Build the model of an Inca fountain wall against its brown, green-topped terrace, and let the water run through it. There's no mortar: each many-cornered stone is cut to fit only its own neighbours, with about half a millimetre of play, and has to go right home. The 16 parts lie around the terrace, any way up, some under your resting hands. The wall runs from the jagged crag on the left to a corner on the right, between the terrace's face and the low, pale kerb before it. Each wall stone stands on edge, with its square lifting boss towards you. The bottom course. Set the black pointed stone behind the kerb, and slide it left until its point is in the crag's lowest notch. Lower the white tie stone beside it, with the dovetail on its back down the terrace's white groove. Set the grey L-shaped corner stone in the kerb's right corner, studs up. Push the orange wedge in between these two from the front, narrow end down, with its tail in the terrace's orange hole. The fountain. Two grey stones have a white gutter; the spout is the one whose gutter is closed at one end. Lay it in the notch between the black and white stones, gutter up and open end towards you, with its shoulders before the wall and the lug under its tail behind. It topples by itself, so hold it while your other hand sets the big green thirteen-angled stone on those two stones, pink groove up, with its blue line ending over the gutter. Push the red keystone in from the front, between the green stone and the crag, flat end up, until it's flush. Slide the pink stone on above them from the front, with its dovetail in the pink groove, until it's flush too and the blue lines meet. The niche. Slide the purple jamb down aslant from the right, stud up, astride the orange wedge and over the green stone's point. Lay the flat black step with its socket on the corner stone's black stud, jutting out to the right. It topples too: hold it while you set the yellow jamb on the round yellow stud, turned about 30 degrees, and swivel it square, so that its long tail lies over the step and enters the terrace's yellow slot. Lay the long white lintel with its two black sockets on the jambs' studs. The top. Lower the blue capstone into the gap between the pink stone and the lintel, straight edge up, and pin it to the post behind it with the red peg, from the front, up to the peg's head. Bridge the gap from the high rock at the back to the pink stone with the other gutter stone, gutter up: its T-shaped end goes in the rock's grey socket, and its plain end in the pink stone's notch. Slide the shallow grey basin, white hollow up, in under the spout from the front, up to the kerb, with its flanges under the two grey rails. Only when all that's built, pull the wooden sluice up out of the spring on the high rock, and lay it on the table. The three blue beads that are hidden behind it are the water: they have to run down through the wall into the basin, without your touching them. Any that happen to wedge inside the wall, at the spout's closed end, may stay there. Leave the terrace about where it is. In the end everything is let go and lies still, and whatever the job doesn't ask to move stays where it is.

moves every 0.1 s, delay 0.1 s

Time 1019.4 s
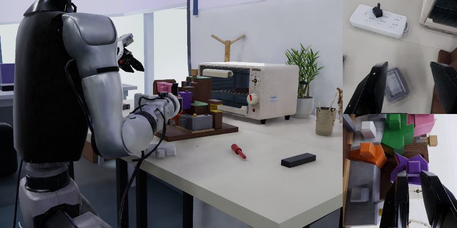C511 R505534488527501596501400500014e478538401 L472520546563556555571487431047e416516505

L497508489495505497500
L502509495499503496500
L498512499
L496510502e489502494
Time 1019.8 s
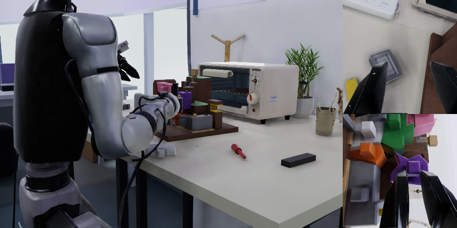C511 R505534488527501596501400500014e478538401 L470526542567559545567478429047e410516503

L498508501e488500495
L500505501503501499500
L502503500502502499500
L500504500
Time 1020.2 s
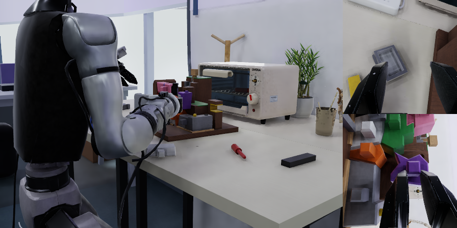C511 R505534488527501596501400500014e478538401 L468530542567559545567478429047e407517501

L499505499
L499506500
L501503499
L502499499
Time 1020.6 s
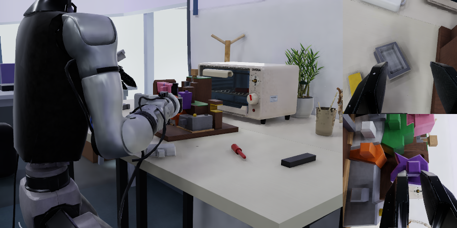C511 R505534488527501596501400500014e478538401 L467532543567559545567478429047e406518500

L502497499
L502497498
L502498498
L502498499
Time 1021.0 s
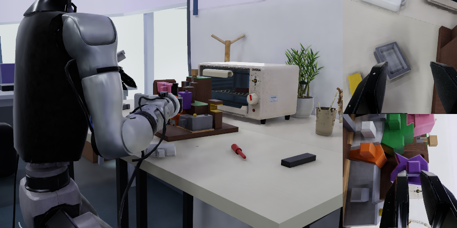C511 R505534488527501596501400500014e478538401 L468532543567559545567478429047e406518500

L502498499
hold
hold
hold
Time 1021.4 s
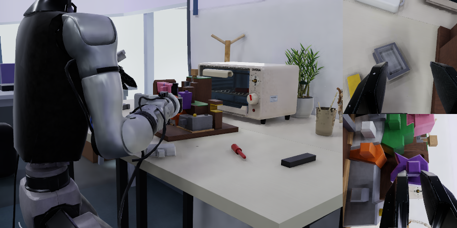C511 R505534488527501596501400500014e478538401 L468532542567559545566479428047e406518500

hold
R500502502
R500503504
R499505505
R498506505
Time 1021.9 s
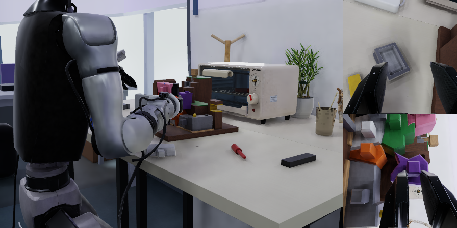C511 R505534489527500596501400500014e478538402 L468532542567559545566479428047e406518500

R498506505
R498505504
R498505504
R498505504
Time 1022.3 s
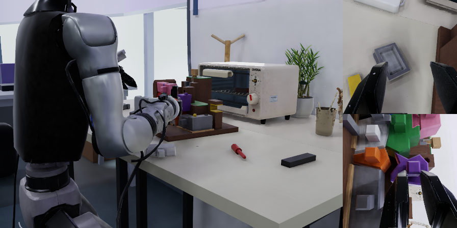C511 R505536490527500596501400500014e477538403 L468532542567559545566479428047e406518500

R498506504
R497507504
R498506503
R499505502
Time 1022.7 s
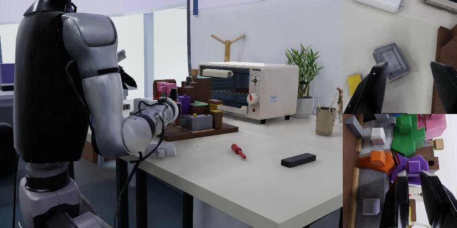C511 R504537491527500596501400500014e477538404 L468532542567558545566479428047e406518500

R500504501
R500505501
R500504501
R500503500
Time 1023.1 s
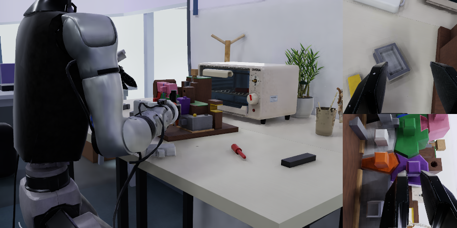C511 R504538492526499596501400499014e477538404 L468532542567558545566479428047e406518500

R500503500
R501503500
R501503500
R500503500
R500500500500500500490
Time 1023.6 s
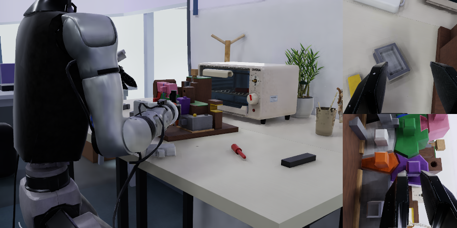C511 R504538492526499596501400499014e477538404 L468532542567558545566479428047e406518500

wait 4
R500499500
R500499500500500500520
R500499500500500500520
R499499500501500500516
hold
hold
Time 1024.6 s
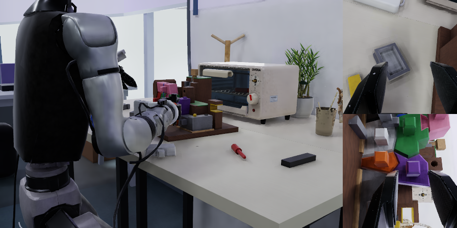C511 R504538492527499596500400499032e477538404 L468532542567558545566479428047e406518500

hold
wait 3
R499500496
R498500492
R495500479
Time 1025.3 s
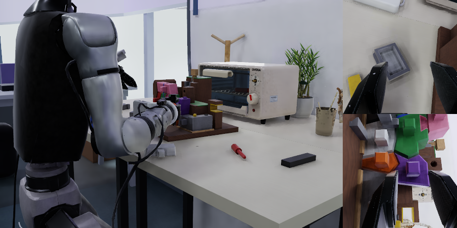C511 R504538491527499596501400499032e476538403 L468532542567558545566479428047e406518500

R493500468
R494498473
R500493485502504506500
R504493492503509512500
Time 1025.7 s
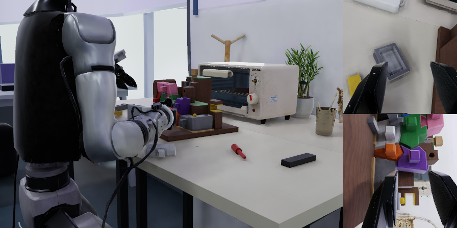C511 R501539482527500596502400499032e473538396 L468532542567558545566479428047e406518500

R510497489503513517505
R513497486503514518505
R517499482502514519500
R519499480503514519500
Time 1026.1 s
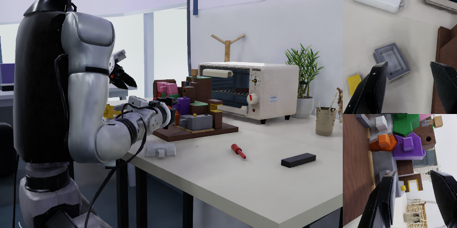C511 R503538479540502592520402494037e467538395 L468532542567558545566479428047e406518500

R522500477503514519500
R524500475503514519500
R526501471502514519500
R528502470503514520500
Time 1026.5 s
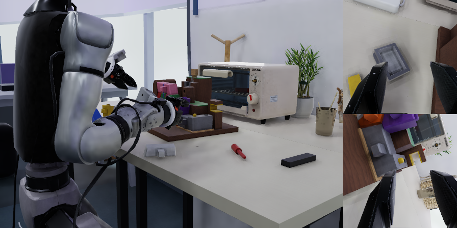C511 R510538471554510584539409485037e462538394 L468532542567558545566479428047e406518500

R529503468503513520500
R530503467503513520500
R520503477502509513500
R521504476501509513500
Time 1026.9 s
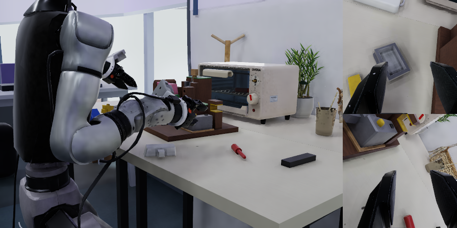C511 R521538460564521574556422473037e461538394 L468532542567558545566479428047e406518500

R523504474501509514500
R521503477501508512500
R522503476502509513500
R524505473502510514500
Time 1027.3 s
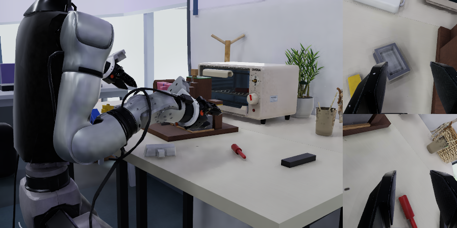C511 R528539453567529569564431466037e463538394 L468532542567558545566479428047e406518500

R521504476501509512500
R522505474501509513500
R525505472501510515500
R521504476501509512500
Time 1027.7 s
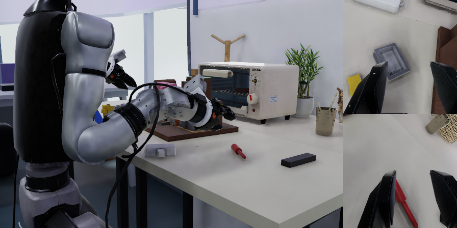C511 R534540446569536563569441458037e467539395 L468532542567558545566479428047e406518500

R522507473501510514500
R524508471501511516500
R520505476501509512500
R520507475501510514500
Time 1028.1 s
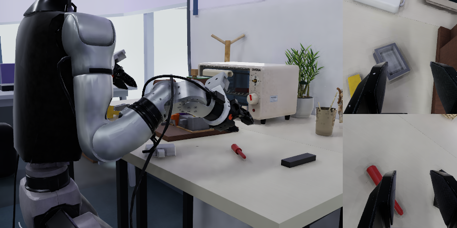C511 R542541438569545556572453448037e474538396 L468532542567558545566479428047e406518500

R522507473501511516500
R527506470502514519500
R524508471502514519500
R516508478501510514500
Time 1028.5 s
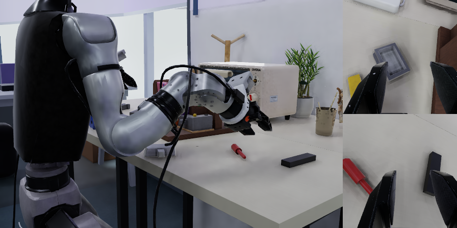C511 R549542430567556549572468439037e482535396 L468532542567558545566479428047e406518500

R513507481501509513500
R512505484501509513500
R513502484501510512500
R509503487501507508500
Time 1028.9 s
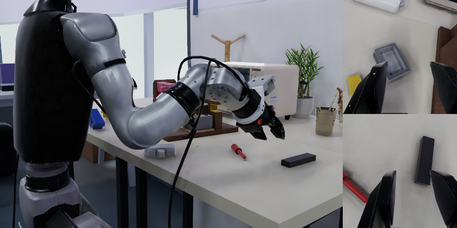C511 R554544425562565543569480431037e489532397 L468532542567558545566479428047e406518500

R507503489501507508500
R508500490501507508500
R509499490501508509500
R507502491501507510500
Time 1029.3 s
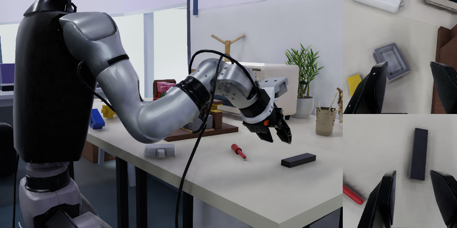C511 R556545422559571540565488425037e494529397 L468532542567558545566479428047e406518500

R506503492501509513500
R507503492502512516500
R504502493501509512500
R502503494500505507500
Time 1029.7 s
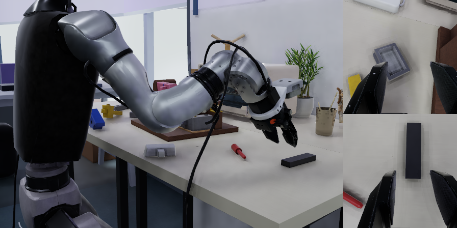C511 R558546421552578535558498419037e499525399 L468532542567558545566479428047e406518500

R501500495
R502497496
R503495497
R503495497
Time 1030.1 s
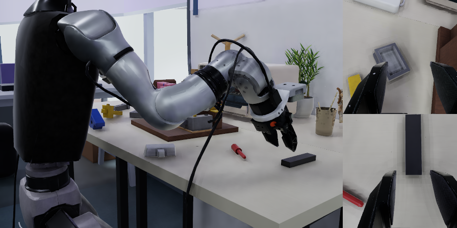C511 R558547420549580534556501417037e500524399 L468532542567558545566479428047e406518500

R503496498
R502498498
R501499499
hold
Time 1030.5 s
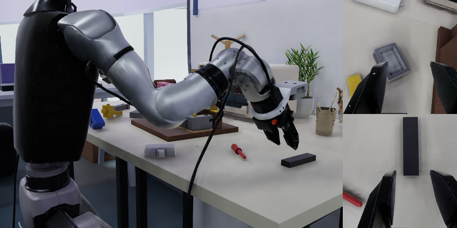C511 R558547420549580534556501417037e500523399 L468532542567558545566479428047e406518500

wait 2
R506506503500501499500
R511512505
R510513505500502499500
R508513504
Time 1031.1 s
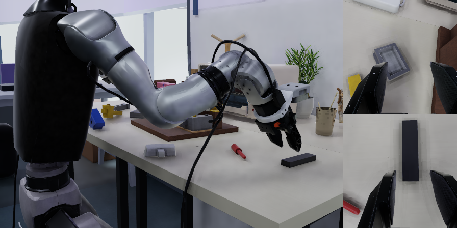C511 R561549421550580533555500417037e500523401 L468532542567558545566479428047e406518500

R507512505
R506511506
R505510506
R503506505
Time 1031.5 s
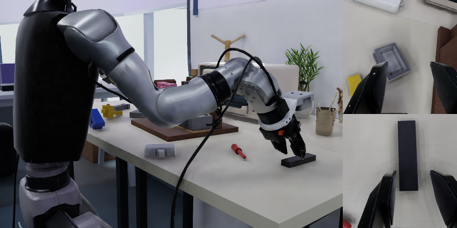C511 R563552422551580532554499416037e501524404 L468532542567558545566479428047e406518500

R503506505
R503507505
R503508506
R502506506
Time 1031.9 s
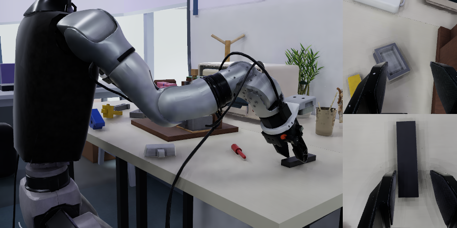C511 R564554422551580532554499416037e501524405 L468532542567558545566479428047e406518500

R501504505
R500502505
R500501504
R500501504
